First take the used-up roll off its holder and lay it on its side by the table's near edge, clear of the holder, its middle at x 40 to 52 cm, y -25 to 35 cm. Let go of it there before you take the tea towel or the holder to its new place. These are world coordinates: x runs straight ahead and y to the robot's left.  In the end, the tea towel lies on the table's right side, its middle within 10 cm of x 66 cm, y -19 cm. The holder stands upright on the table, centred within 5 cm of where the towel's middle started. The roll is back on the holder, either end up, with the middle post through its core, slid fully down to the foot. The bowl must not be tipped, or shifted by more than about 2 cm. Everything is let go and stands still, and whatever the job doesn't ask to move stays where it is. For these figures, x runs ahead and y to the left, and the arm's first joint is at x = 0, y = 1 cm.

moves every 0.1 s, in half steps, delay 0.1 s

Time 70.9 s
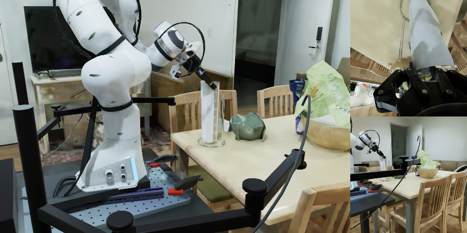C518 R546576588567574507490500599043e431473514

R502502495506502494490
R504502494506502494490
R502502493504502494490
R502502495
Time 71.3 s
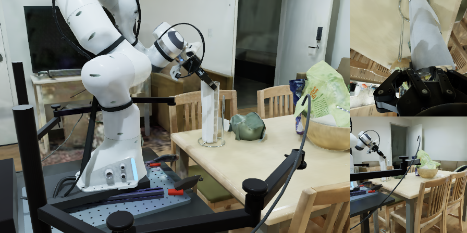C518 R546576588568573508490498599043e430474515

hold
hold
hold
hold
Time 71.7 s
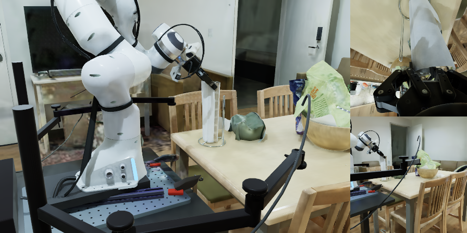C518 R547576588569572509491497600043e429475515

R497502499
R498502494498498501527
R497502491498498501527
R497502486498498501540
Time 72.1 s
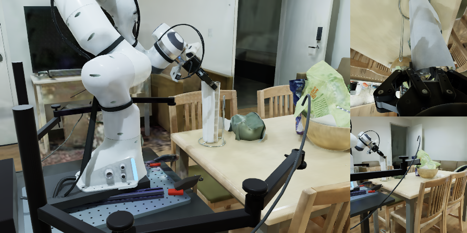C518 R547576588569572509490497600044e429475515

R498502482498498501540
R494472483498500501536
R488442485498498501528
R483398493499500503519
